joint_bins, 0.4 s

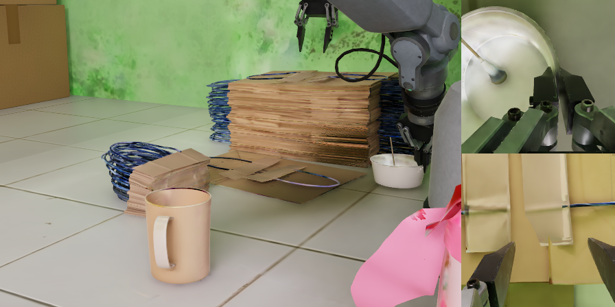R joints 13 57 -78 31 29 24 -72, 583 -322 227, -8 33 -94, 97 26 0, 58. L joints 28 -71 79 -88 -36 34 -16, 201 -144 36, 18 -48 -86, -98 -9 -15, 5. Camera -311 948 341, 65 -72 -23, -74 -67 0

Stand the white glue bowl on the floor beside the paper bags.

128 128 128 128 128 128 128 148 128 129 128 126 128 129 127 50
